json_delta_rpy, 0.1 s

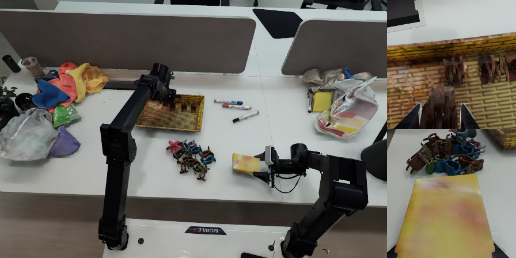R 287 -178 60, 14 93 -34, 99 -16 -3, 60. L 573 189 114, 52 -8 -85, -18 -98 -1, 25. Camera -113 45 896, 56 2 -83, 5 -100 1

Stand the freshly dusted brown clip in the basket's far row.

{"right": {"position": {"x": 0.1, "y": 0.0, "z": 0.5}, "rotation": {"roll": 0.0, "pitch": 0.0, "yaw": -0.2}, "grip": 0.24}, "left": {"position": {"x": 3.4, "y": 4.0, "z": -1.2}, "rotation": {"roll": -0.1, "pitch": -0.5, "yaw": 1.2}, "grip": 0.21}}
